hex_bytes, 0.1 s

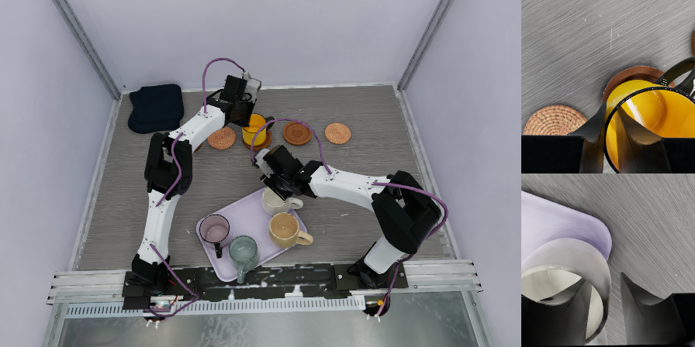R 46 889 445, -30 84 45, 64 -17 75, 29. L -67 879 711, 31 73 61, 89 0 -46, 10. Camera 954, -2 87 49, 100 2 0

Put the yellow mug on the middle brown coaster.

8037FC802800800800FFF7F98018008097F9805AD1
